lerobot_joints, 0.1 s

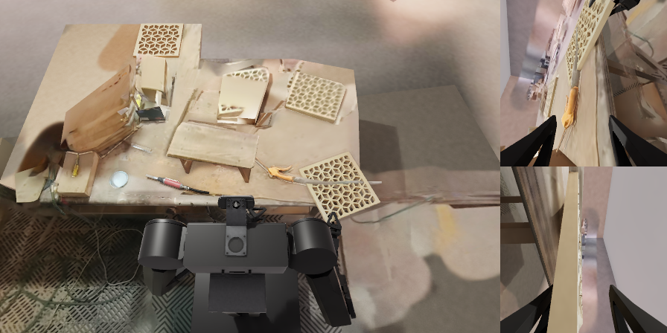R joints 24 20 0 -63 60 -50 -5, 253 -401 19, 99 -16 4, -4 -2 100, 54. L joints -7 -16 -49 102 -65 -13 2, 237 -87 88, 51 -81 -28, -46 2 -89, 54. Camera -183 -41 1359, 46 1 -89, 1 -100 -1
{"right_j1.pos": 23.7, "right_j2.pos": 19.6, "right_j3.pos": 0.3, "right_j4.pos": -63.2, "right_j5.pos": 60.3, "right_j6.pos": -50.5, "right_j7.pos": -5.4, "right_grip.pos": 54, "left_j1.pos": -7.4, "left_j2.pos": -15.6, "left_j3.pos": -49.5, "left_j4.pos": 101.7, "left_j5.pos": -65.1, "left_j6.pos": -13.2, "left_j7.pos": 2.3, "left_grip.pos": 54}

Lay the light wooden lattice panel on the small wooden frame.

{"right_j1.pos": 21.5, "right_j2.pos": 25.3, "right_j3.pos": 3.3, "right_j4.pos": -56.1, "right_j5.pos": 52.4, "right_j6.pos": -52.2, "right_j7.pos": -18.8, "right_grip.pos": 55, "left_j1.pos": -7.4, "left_j2.pos": -15.6, "left_j3.pos": -49.5, "left_j4.pos": 101.7, "left_j5.pos": -65.1, "left_j6.pos": -13.2, "left_j7.pos": 2.3, "left_grip.pos": 55}
